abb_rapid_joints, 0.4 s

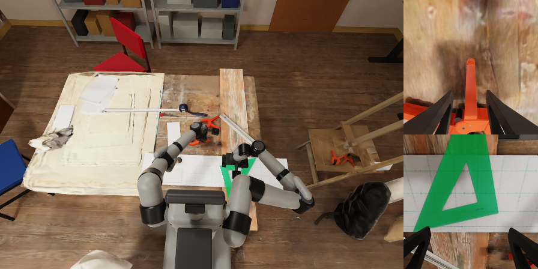R joints -4 74 -6 -141 -24 -50 -91, 309 -187 151, -1 0 -100, 2 100 0, 89. L joints -38 -3 -42 -56 -41 29 -72, 547 -19 28, 0 -17 -99, -100 5 -1, 39. Camera -192 -17 1304, 52 1 -86, 3 -100 1
T_ROB_R: MoveAbsJ [-3.9,74.2,-6.5,-140.7,-23.7,-50.2,-91.3], vmax, fine, tool0;
T_ROB_R: g_MoveTo 89.1;
T_ROB_L: MoveAbsJ [-37.5,-3.0,-41.8,-55.9,-41.3,29.5,-71.8], vmax, fine, tool0;
T_ROB_L: g_MoveTo 39.3;

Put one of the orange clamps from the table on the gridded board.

T_ROB_L: MoveAbsJ [-36.7,-4.8,-40.2,-52.5,-42.8,27.4,-70.7], vmax, fine, tool0;
T_ROB_L: g_MoveTo 39.7;
